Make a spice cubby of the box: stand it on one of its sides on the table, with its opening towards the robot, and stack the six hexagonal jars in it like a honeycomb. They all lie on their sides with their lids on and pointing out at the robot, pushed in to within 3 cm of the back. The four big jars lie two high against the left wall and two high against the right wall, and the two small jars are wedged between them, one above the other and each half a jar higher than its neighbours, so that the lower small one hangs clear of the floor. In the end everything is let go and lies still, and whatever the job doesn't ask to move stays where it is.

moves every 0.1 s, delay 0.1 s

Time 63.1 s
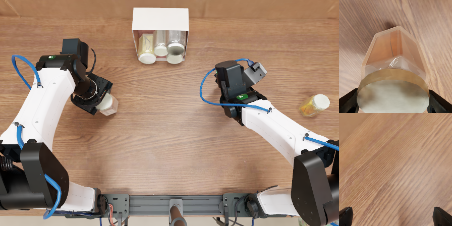C572 R567669339535570563563532430076 L452670320511598518549479584064

R538491492495512508500 L516482513524504505490
R538491491494512508500 L516482515524503505490
R538492490494512507500 L516481516525502505490
R538492490494512507500 L517481517526502504490
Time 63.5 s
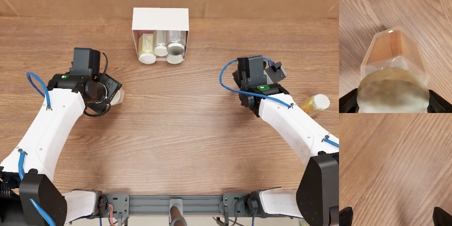C572 R579669337537577552553529420076 L458669324508592538556464574064

R538492489494512507500 L517481516526502504490
R538493489494512507500 L516480517526502504490
R538495489493512506500 L516479517526502504490
R538497489492512506500 L516478517526502505490
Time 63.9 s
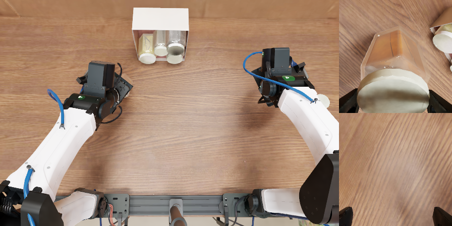C572 R593666333537584540540525412076 L466669329508580560562449559064

R538501489491511506500 L517478517527502505490
R538504487491511506500 L517478516527502505490
R538505487490510506500 L516477515527502506490
R538505487490510506500 L515479515526502506490
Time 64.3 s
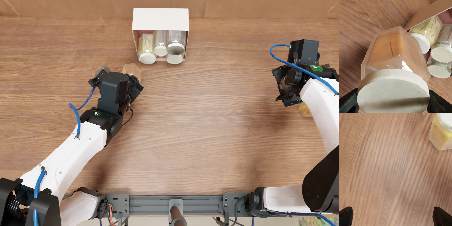C572 R608666329535590525524517404076 L475666335510558581567436537064

R538505488490510505500 L515483515525502507490
R538506487491509505500 L514490513522502507490
R538506487491509505500 L514494510519502508490
R525505490493506504500 L508492507513500506490
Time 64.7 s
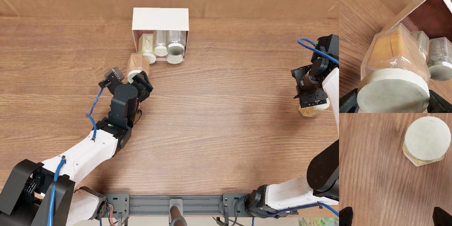C572 R619666326532594514512511401076 L480665338512539591571432520064

R522506492494505504500 L507490507513500505490
R520507492493505504500 L507486508515500503490
R524508491493505503500 L509486509515500503490
R516508493495504502500 L506490505509500503490
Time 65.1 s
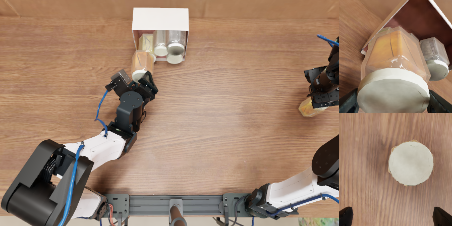C572 R627667324528596508506506400076 L483665340512528595574433511064

R512507493495503502500 L504490505508500502490
R511506494495503502500 L504485506510500501490
R513507494495503502500 L506484506510500501490
R511508493495503502500 L506487505509500501490
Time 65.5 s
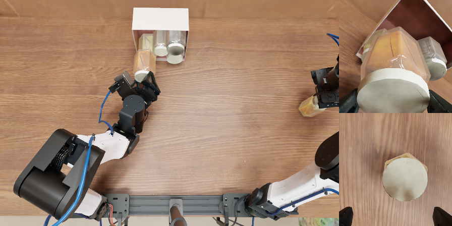C572 R631667323527596505502504400076 L485666340512524596576435507064

R509508493495502502500 L505487504508500500490
R509507493496502501500 L504487505508500500490
R509507494496502501500 L504486505508500500490
R508507493496502501500 L505485505508500500490
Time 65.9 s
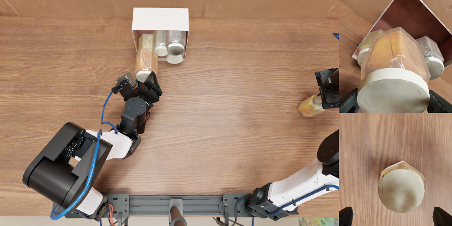C572 R634668323526597503500503400076 L486667340513520597576436503064

R505506494496502501500 L504485504507500500490
R503506494496501501500 L503485504506500499490
R501505495496501501500 L502484504506500499490
R501505495496501501500 L502484504506500498490
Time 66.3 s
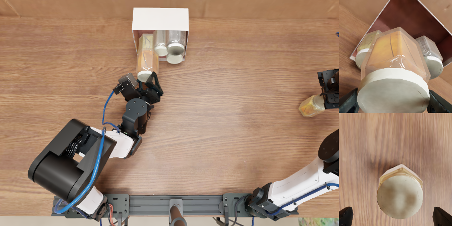C572 R635668323525597502500502400076 L487667340513519597577437502064

R501505495497501501500 L501484504505500498490
R501506495497501500500 L501488503504500498490
R501505495 L501489503503500499490
R500504495 L501490503503500499490
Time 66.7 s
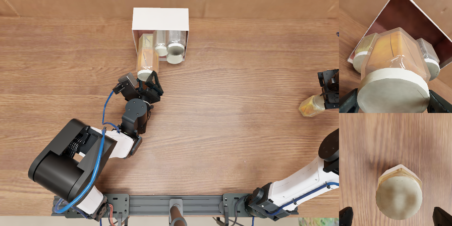C572 R636669322524597501499501400076 L487665341513516598577436501064

R500503496 L501491503
R501502497 L501491502
R501502497 L501491502
R501502497 L501492502
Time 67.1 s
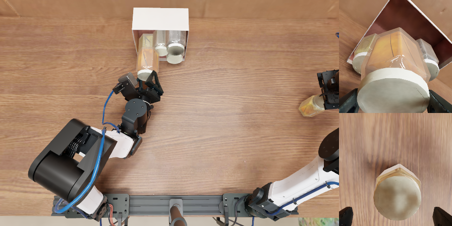C572 R636669322524597500499500400076 L487665341513516598577436500064

R500501498 L501492502
R500502498 L501492502
R499502498 L501493502
R499502498 L501496502
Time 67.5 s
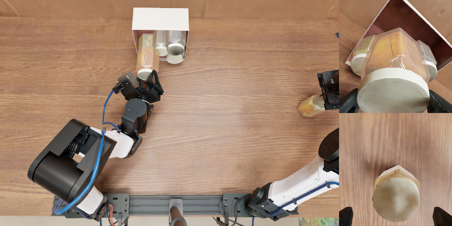C572 R636669322525597500499500400076 L487663341513515598577436499064

R499502498 L500499501
R499502499
R499501499
hold
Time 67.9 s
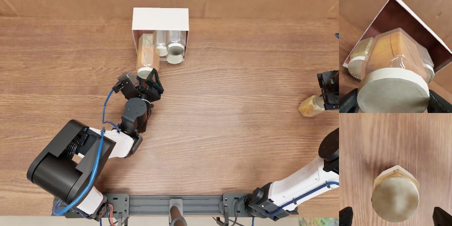C572 R636670321525597499499499400076 L487663341513514598576435499064

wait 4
R501505500 L499499510502498500490
R502509500500501501500 L499498520505495499490
R503512500 L500503529503496500490
R504514501 L500516531497499503490
R503514502 L497520532494500503490
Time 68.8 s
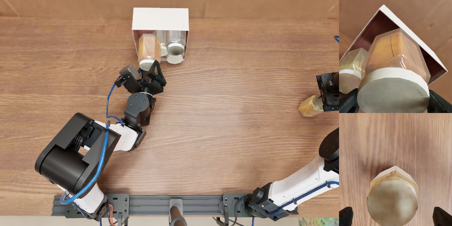C572 R636672321524597498498499400076 L489659349510507599575434497064

R503513502 L497517533495500503490
R502510502 L500513533497502502490
R501507502 L501512533497502501490
R501505502 L500514532497503501490
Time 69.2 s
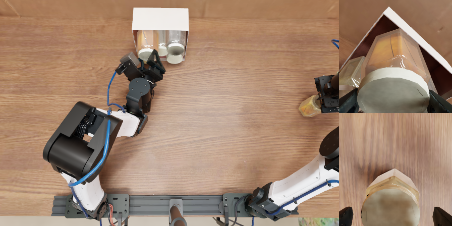C572 R637676321524597498497499400076 L487660360508509599576435499064

R501503503 L500513531497502501490
R501503503 L498514527498502501490
R501503503 L497512524
R501503503 L496519515
